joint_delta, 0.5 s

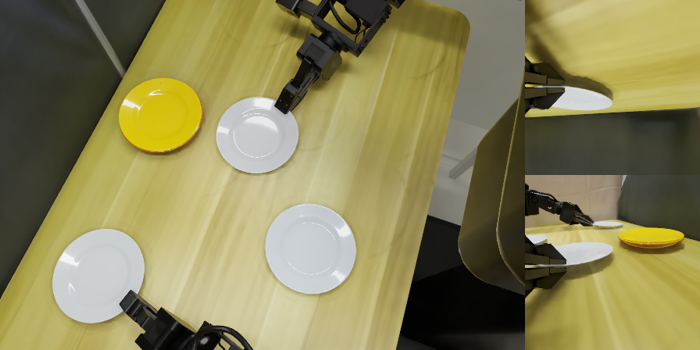R joints 16 -27 -8 -94 -83 69 11, 281 -172 22, 33 82 -46, -17 -42 -89, 4. L joints 26 20 -3 -104 103 7 10, 385 229 23, 85 -24 -46, 45 -13 89, 3. Camera 186 212 691, 12 -34 -93, -94 -34 0

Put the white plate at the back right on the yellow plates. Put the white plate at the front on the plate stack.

R507492489490482508527496 L517501508477504504466497
